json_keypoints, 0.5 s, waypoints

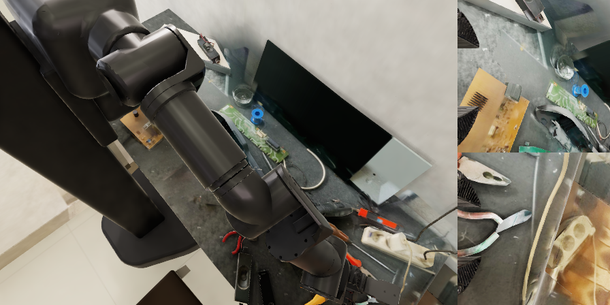R 175 -820 18, 21 -49 -84, -92 -39 -1, 58. L 212 259 173, 36 -61 -71, -86 -51 0, 68. Camera -115 -567 957, 30 35 -89, 75 -66 0
{"right": {"points": [149.1, -760.7, 119.5, 210.8, -804.9, 18.6, 138.8, -835.3, 18.2]}, "left": {"points": [168.9, 332.1, 257.7, 174.0, 236.7, 172.6, 250.1, 281.8, 172.6]}}

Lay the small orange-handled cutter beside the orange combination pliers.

{"right": {"points": [150.5, -762.5, 119.1, 208.5, -808.7, 18.4, 143.9, -835.8, 18.0]}, "left": {"points": [168.7, 331.9, 257.7, 173.9, 236.6, 172.6, 249.9, 281.7, 172.7]}}
